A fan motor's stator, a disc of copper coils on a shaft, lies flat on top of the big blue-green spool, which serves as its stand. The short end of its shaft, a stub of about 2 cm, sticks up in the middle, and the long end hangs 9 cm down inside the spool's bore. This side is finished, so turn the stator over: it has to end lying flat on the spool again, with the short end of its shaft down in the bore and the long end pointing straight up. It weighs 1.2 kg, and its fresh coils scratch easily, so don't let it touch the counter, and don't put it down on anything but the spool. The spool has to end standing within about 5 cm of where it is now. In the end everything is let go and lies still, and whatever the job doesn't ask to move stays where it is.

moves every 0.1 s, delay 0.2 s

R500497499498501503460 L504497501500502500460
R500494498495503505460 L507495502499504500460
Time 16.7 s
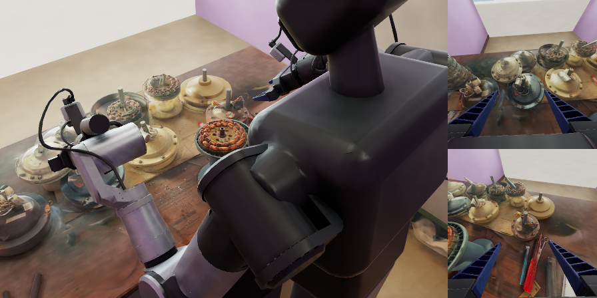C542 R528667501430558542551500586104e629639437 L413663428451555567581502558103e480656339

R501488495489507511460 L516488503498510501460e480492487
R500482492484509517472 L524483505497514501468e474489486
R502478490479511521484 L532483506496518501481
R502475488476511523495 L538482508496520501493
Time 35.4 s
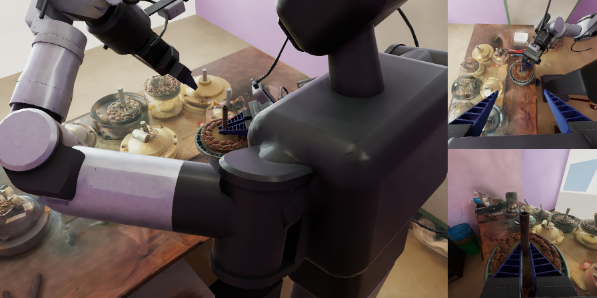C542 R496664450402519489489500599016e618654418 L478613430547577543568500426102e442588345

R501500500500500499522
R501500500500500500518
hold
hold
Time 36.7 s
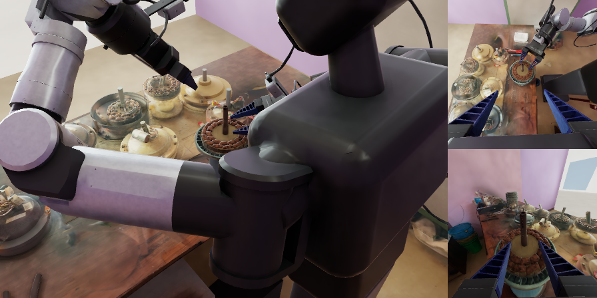C542 R506660451403521490489500599061e626649417 L478613430547577543568500426102e442588345

R516495502
R513496501
R510497501
R507497500
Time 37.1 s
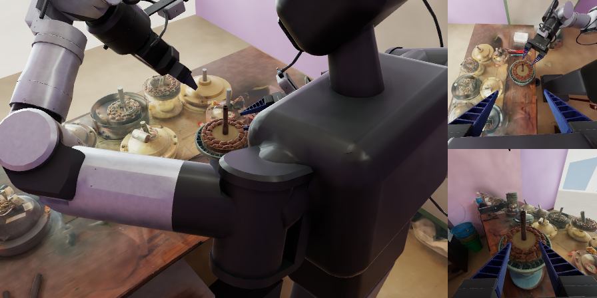C542 R512657452403521490489500599061e630647416 L478613430547577543568500426102e442588345

R506498500
R506498500e498503493
R506498500e497504493
R506497501
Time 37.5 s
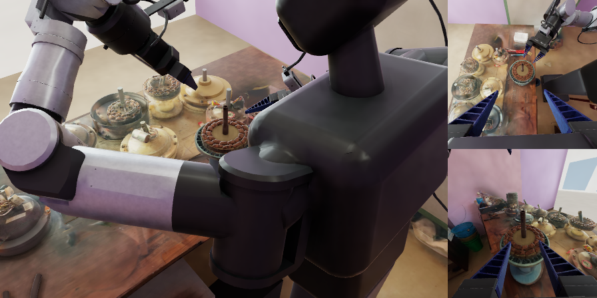C542 R515656452403521489489500599061e632646414 L478613430547577543568500426102e442588345

R506497500
R503499500
hold
hold
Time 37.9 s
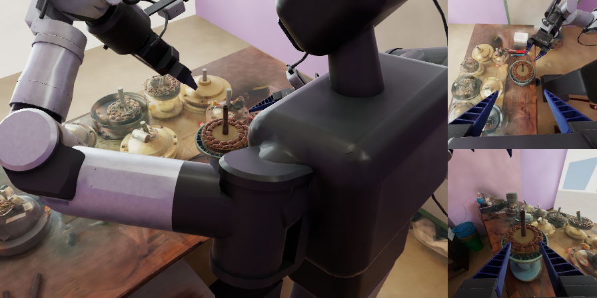C542 R517655452403521490490500599061e632646413 L478613430547577543568500426102e442588345

hold
hold
hold
hold
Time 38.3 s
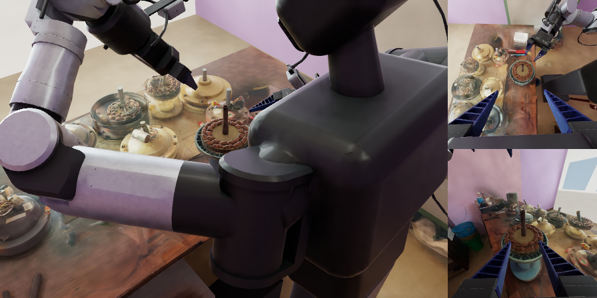C542 R517655452403521490489500599061e632646413 L478613430547577543568500426102e442588345

hold
hold
hold
hold
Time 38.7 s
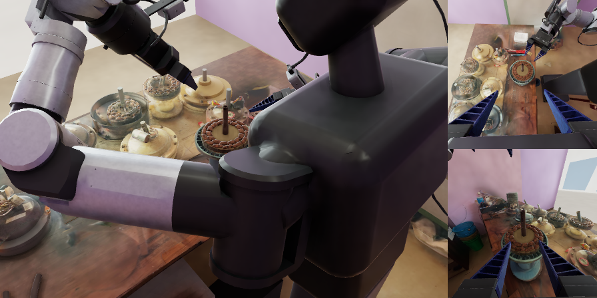C542 R517655452403521489489500599061e632646413 L478613430547577543568500426102e442588345

hold
hold
hold
hold
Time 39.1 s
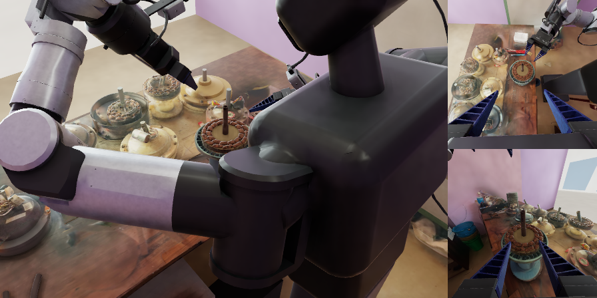C542 R517655452403521489489500599061e632646413 L478613430547577543568500426102e442588345

done
